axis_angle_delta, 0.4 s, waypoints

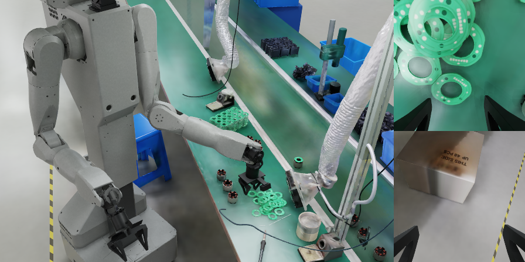R 603 -291 156, 80 -9 -59, 3 -98 18, 89. L 568 356 24, -1 0 -100, -14 -99 1, 54. Base. Camera 1449 -778 1317, -61 56 -56, 67 74 0

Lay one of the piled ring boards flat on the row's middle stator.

right position: 0.0 0.0 0.0; rotation: 0.27 0.96 0.10 0.3
left position: 0.0 0.8 -1.2; rotation: 0.41 -0.82 -0.40 0.6; gripper: 5.4
base: 0.0 0.0 0.0
